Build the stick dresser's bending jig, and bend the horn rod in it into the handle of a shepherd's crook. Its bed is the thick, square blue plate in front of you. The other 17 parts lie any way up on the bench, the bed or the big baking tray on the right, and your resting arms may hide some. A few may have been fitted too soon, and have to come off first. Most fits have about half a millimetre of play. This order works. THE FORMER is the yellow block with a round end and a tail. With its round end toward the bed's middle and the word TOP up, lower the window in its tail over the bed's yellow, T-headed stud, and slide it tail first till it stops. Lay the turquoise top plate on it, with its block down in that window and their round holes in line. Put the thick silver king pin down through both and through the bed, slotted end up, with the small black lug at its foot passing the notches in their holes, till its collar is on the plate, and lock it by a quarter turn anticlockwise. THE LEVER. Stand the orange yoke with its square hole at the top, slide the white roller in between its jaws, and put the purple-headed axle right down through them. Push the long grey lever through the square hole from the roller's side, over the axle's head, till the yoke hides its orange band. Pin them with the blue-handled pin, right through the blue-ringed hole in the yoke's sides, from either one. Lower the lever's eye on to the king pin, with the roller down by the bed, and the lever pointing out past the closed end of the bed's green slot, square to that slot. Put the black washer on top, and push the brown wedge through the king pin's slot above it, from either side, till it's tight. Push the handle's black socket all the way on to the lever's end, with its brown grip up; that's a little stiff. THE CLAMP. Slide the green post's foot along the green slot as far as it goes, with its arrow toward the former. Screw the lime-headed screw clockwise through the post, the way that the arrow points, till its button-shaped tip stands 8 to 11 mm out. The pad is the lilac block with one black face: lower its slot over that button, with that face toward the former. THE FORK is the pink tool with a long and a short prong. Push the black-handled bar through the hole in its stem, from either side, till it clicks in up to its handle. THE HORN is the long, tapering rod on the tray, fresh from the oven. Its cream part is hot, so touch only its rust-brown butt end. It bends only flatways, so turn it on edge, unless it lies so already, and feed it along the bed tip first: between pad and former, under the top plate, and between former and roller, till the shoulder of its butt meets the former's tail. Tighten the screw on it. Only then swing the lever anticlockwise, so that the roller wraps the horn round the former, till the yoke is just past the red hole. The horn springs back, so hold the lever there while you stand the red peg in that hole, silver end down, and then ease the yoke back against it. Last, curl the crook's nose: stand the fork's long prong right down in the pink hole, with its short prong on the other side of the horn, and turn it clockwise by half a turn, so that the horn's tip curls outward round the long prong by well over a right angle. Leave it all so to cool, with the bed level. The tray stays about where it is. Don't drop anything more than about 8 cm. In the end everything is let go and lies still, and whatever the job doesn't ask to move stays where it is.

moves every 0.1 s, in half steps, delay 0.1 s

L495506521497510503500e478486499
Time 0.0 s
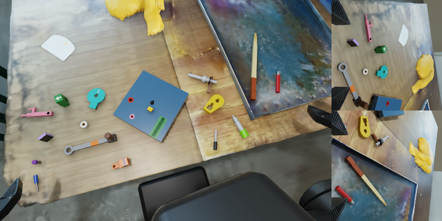C572 R611629305453559566581499559103e621638203 L396628250510558581599501487103e431636156

L488524567489530510500e430452502
L489542600485542511500e395424508
L497542583486534507500e411430512
L500524535491516502500e457464508
L501510506496504501500
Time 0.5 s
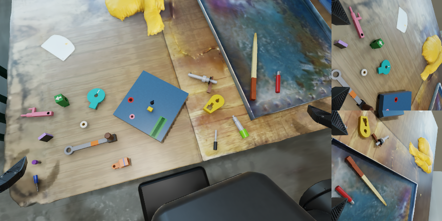C572 R611629305453559566581499559103e621638203 L395634267524565572593505464103e418627157

hold
hold
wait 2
L494500499e496494499
L477500493495500505500e489482495
L453496483491500510500e478462491
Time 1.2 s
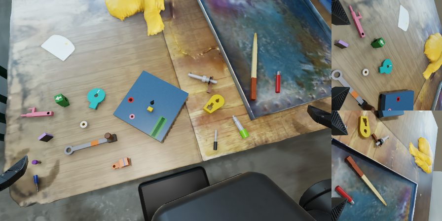C572 R611629305453559566581499559103e621638203 L393634266523567571593506464103e416622157

L432492476486500515500e468444486
L416488472483500519500e460426489
L407478478480502524500e454412495
L405468486478506526500e449402509
L409460503477512528500e445396526
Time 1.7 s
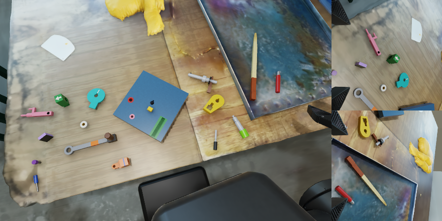C572 R611629305453559566581499559103e621638203 L372629262511579561590518461103e406606158

L418458526477516528500e444396545
L435460551478520524500e446402565
L456468574481526520500e451414587
L480486596482530516500e457434603
L505510610481534510500e464456619
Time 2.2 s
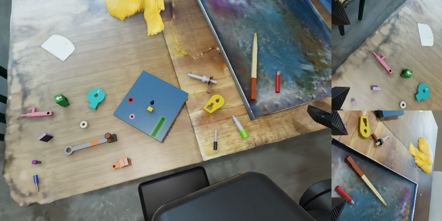C572 R611629305453559566581499559103e621638203 L357619276503589546576528441103e395586174

L530534620483536502500e474478628
L548556620487534495500e485500626
L564578612488534489500e494524622
L579608594488532483500e504550614
L585630575487526478500e514564600
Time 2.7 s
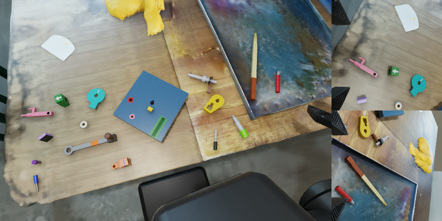C572 R611629305453559566581499559103e621638203 L369632304519592534555519418103e391585202

L588630555489522477500e520568583
L586624538489518475500e523568567
L577612522489514477500e525564553
L567594513492510480500e524556538
L552570506495506485500e519542525
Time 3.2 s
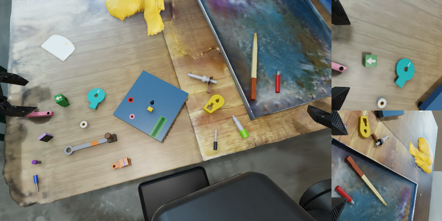C572 R611629305453559566581499559103e621638203 L388659314540589523544503410103e395599218

L529544499496502491500e511526513
L511518498e505510505
hold
hold
hold
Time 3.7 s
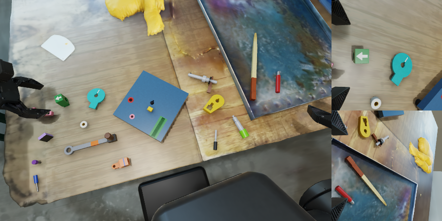C572 R611629305453559566581499559103e621638203 L392665314544587521543500410103e397604221

hold
L504504501500500498460
L509510504500500498460
L511516505500500500460
L511518505500500500473
L506512501500500500489
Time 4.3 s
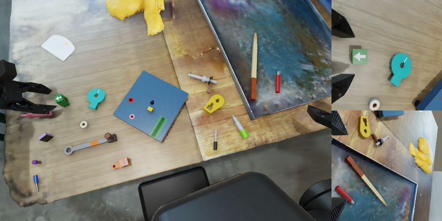C572 R611629305453559566581499559103e621638203 L393667315544587521543500410060e398604221

L506510501
L506510501
L508512502
L508512502
L508510502
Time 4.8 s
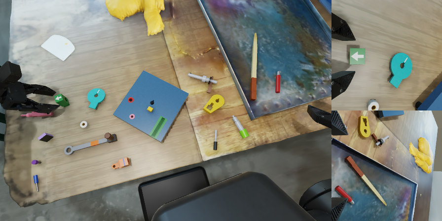C572 R611629305453559566581499559103e621638203 L394669315544587521543500410057e398605221

L506510501
L506508501
L505508503
L503508503
L504508501
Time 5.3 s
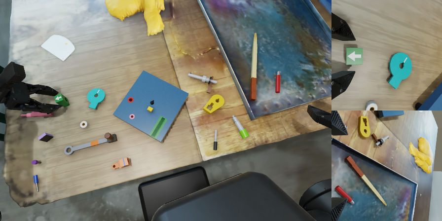C572 R611629305453559566581499559103e621638203 L396671316545587521543500410057e398606222

L502508500
L502508500
L502506500
L502506500
L502506500
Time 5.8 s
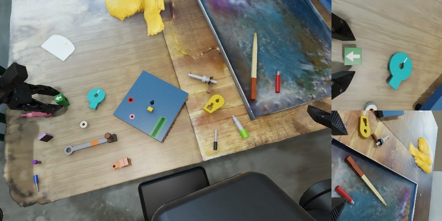C572 R611629305453559566581499559103e621638203 L396672316545587521543500410057e399606222

L502506500
L502506500
L502506500
L502508500
L502508500
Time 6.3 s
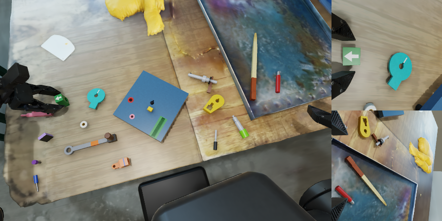C572 R611629305453559566581499559103e621638203 L397672316545587521543500410057e399607222

L504508501
L502506500
hold
hold
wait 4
L500500500500500500460
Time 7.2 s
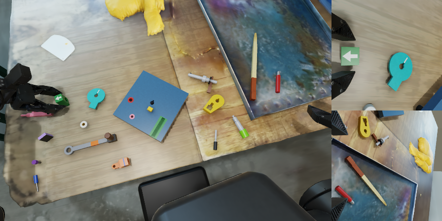C572 R611629305453559566581499559103e621638203 L397673316544587521543500410057e399607222

L500500500500500500460
L500500500500500500460
L500500500500500500470
L500500500500500500471
L500500500500500500471
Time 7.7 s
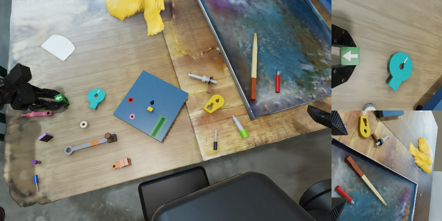C572 R611629305453559566581499559103e621638203 L397673316544587521543500410030e399607222

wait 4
L500492500
L500484500
L498460500
L496438501
L497426503
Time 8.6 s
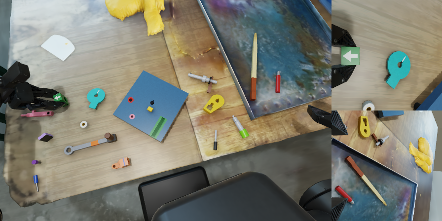C572 R611629305453559566581499559103e621638203 L398668316544587520543499410030e398605222

L497426503
L497452503
L497478505
L500492502
L502494500
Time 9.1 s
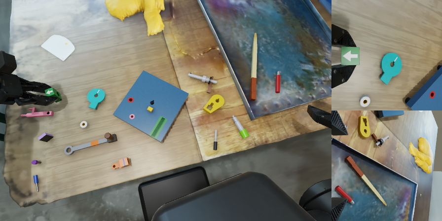C572 R611629305453559566581499559103e621638203 L397659316544587521543500410030e397602221

L502496500
L500496500
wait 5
L510498502500502500490e500500502
L536492504502510500490e500498502
L572486507501522502490e501496504
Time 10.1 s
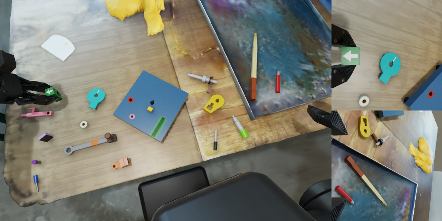C572 R611629305453559566581499559103e621638203 L400658316545587520541500409030e397602221

L608484505503532503490e501492506
L639480495503540503490e500490508
L657482477503548503490e500490508
L670484458503552503490e500488508
L673490436502554500490e501488506
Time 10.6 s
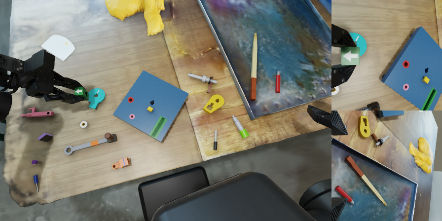C572 R611629305453559566581499559103e621638203 L435654312548587506506504400030e397600222

L668494412500554500490e501488506
L654498396498552500490e499488506
L634500385496548499490e499488506
L611500386494544501490e499488506
L586500397496536501490e499490504
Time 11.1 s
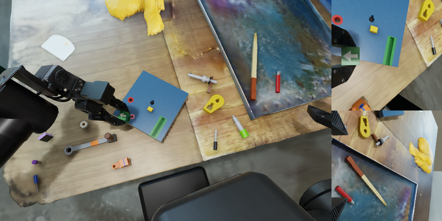C572 R611629305453559566581499559103e621638203 L471653287547587482463501407030e397597224

L560500418496528499490e500492502
L535502449498516500490e500496500
L513502480e500498500
L503502495
L500502500
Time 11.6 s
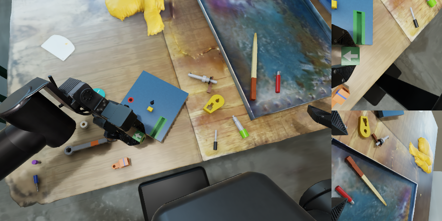C572 R611629305453559566581499559103e621638203 L480652275544586475451500413030e397597224

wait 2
L510526492e504516501
L530568476500502502490e510542500
L541578466e514550501
L529544472e508532500
L511512490
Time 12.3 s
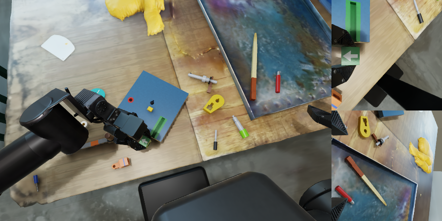C572 R611629305453559566581499559103e621638203 L485664271543587474450499413030e398602224

hold
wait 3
L501500502
L503500505
L503500505
L503500505
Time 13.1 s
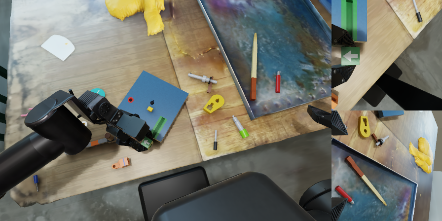C572 R611629305453559566581499559103e621638203 L485664272543587474450499413030e399603225

L503498505
L503498505
L503498505
L503500505499500498490
L503500505
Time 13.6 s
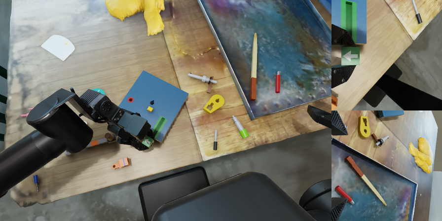C572 R611629305453559566581499559103e621638203 L486664273543586474450499413030e399603226

L503498503
L503498503
L503498503
L503498503
L503498505
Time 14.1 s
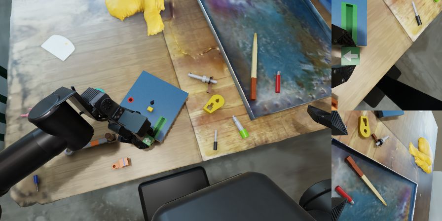C572 R611629305453559566581499559103e621638203 L487664274544586474450499413030e400604227

L503498505
L503498503
hold
hold
hold
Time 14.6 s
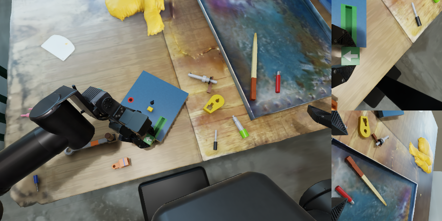C572 R611629305453559566581499559103e621638203 L487664274544586474450499413030e400604228

L500498500500500500508
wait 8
L500500502
L501500502
L503500505
L503500505
L503502507
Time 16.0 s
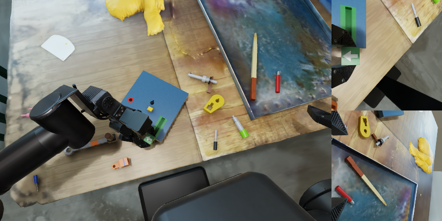C572 R611629305453559566581499559103e621638203 L488663275544586474450499413030e401604228

L503502507
L503500505
L503500507
L500500500
hold
hold
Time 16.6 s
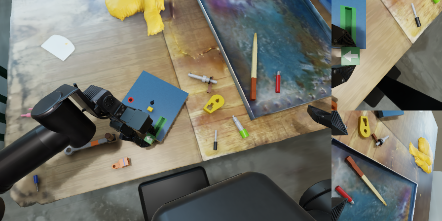C572 R611629305453559566581499559103e621638203 L488663275544586473450499413030e401604229

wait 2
L501500502
L501500504
L503500507
L504500507
L500500500
hold
